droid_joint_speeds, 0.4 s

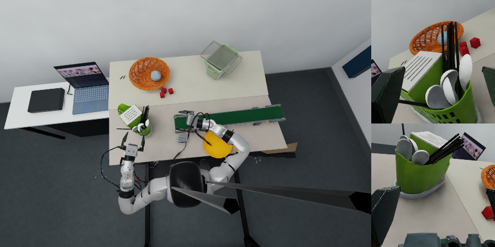R joints -71 -65 60 -9 69 -2 23, 320 14 218, 34 92 -19, 93 -29 22, 81. L joints 25 57 60 -49 -58 36 -13, 257 241 237, 97 -22 -10, -24 -89 -38, 73. Camera 53 -4 987, 30 -2 -95, -12 -99 -1

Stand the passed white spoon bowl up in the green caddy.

[0.00, 0.00, 0.00, 0.00, 0.00, 0.00, 0.00, 0.00, -0.03, 0.00, -0.07, 0.03, 0.06, -0.03, -0.02, 0.00]
